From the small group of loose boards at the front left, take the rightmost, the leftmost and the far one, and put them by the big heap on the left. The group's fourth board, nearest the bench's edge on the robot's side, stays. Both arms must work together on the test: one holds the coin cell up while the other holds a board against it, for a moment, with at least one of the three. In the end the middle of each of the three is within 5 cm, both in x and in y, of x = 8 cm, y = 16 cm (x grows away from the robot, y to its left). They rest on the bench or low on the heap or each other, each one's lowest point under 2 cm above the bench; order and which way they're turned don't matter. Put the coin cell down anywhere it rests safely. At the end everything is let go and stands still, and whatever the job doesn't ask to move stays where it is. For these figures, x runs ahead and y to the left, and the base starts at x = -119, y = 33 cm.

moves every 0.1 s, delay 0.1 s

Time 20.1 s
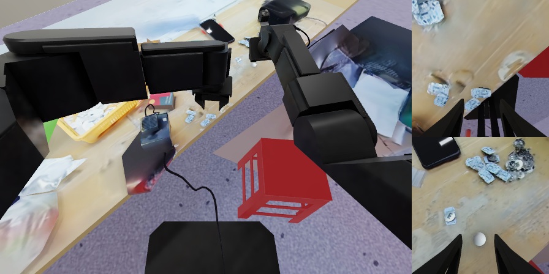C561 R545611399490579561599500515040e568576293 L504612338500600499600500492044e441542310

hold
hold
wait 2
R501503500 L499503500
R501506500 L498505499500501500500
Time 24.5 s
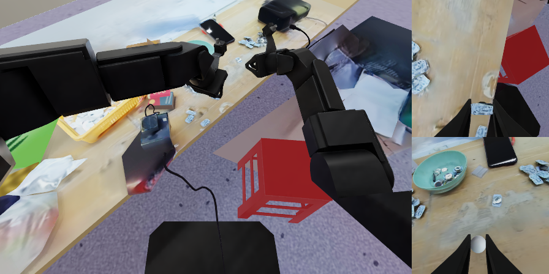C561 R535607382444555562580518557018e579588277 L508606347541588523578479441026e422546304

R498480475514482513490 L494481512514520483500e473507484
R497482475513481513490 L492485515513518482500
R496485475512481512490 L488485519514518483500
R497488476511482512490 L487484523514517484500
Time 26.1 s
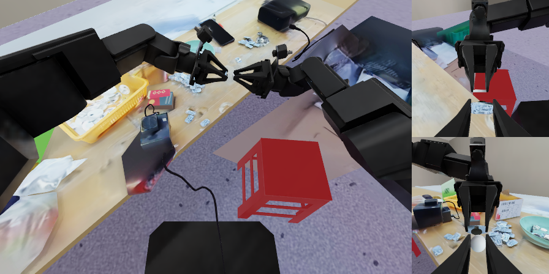C561 R519594355401489506506501600018e589571290 L514593354594533493493498400026e429547306

R501492505 L503491503
R501494504 L503491503
R501497502 L502493502
L502495501
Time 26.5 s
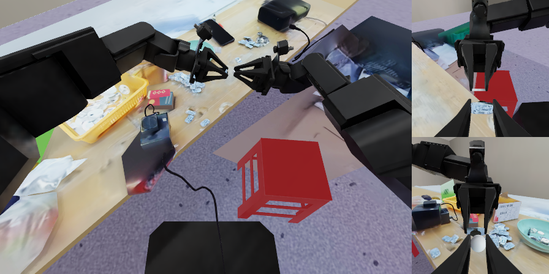C561 R519592356401489506506500600018e589570290 L515593355594532493493499400026e429547306

L502496500
L501497500
L501497500
hold
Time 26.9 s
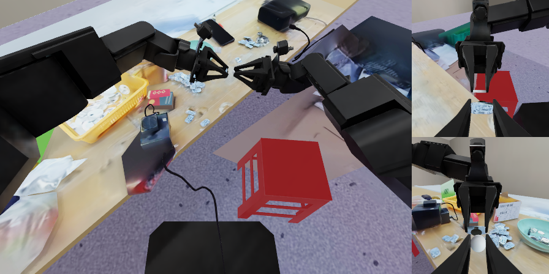C561 R519592356401489506506500600018e589570290 L515592355595532493493499400026e429547306

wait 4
L503499500
L507499499
L509499499
L509500498
L509502498
L507503498
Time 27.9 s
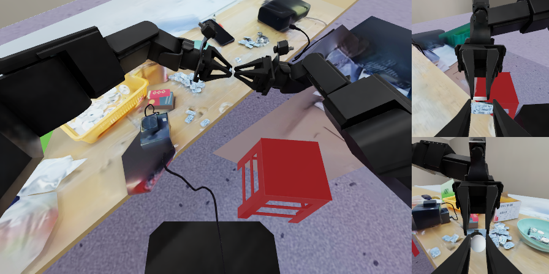C561 R520592356401489506506500600018e590570290 L518592355595532493493499400026e430547306

L504503498
R498499499 L504503498
R498499499 L504504498
R498498500 L504504498
R498498500 L504504498
R497499499 L504504498
R498499500 L504504498
L504503498
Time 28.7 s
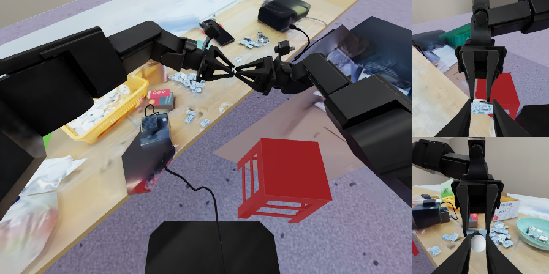C561 R521592356401490507507500600018e590570290 L519592355595532494493500400026e431547306

L502502498
R498499499
R498499499
hold
hold
L500500500
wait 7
R502500500 L497499500
R505500500 L494498500
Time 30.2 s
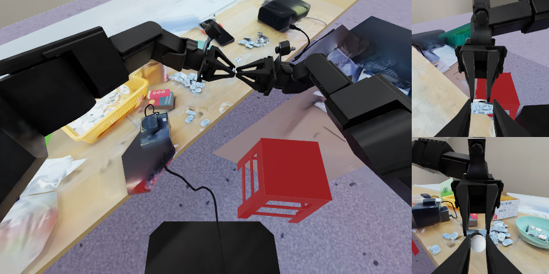C561 R521592356401490507507500600018e590570290 L520592355595532494493499400026e432547307

R511503505497504496490 L485500503499496506500
R517507510495508492490 L475502505497492511500
R520505519493516490490 L464504507496488517500
R518509523489520486490 L454511512495483524500
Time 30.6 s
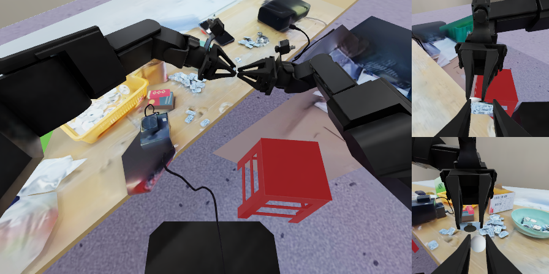C561 R523595359401501515515505599018e591573288 L519592356591542498500496400026e429547306

R515507523490521487490e502522477 L456513507495484526500
R509507522490519487490e503512485 L462510503494485524500
R510512517490515480490 L465505504495485524500
R516506522491519484490 L462504507495485525500
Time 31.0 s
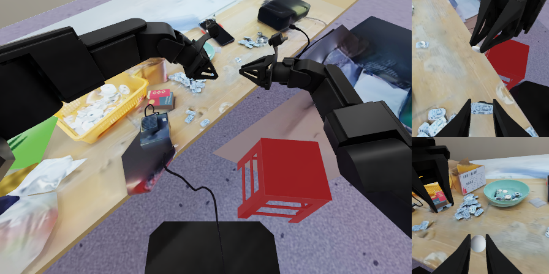C561 R528601369412527540545515588018e589582280 L505599360568572513528491404026e420544303

R514504521491518484490 L461506507494485525500e491492498
R509502521491517485490 L461508508495484525500e497494500
R506502522491517485490 L465506510496483523500
R507503523491518484490 L467507508495484524500
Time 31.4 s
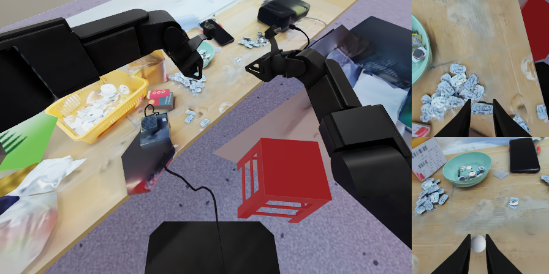C561 R535607378437555554571515569018e586584279 L491603363532593517552498415026e420541304

R508500525492518484490 L472506508495485525500
R507498525492518484490 L473509509494484525500
R505505521492514487490 L473518509496487518500
R502514516493510490490 L475525509498491512500
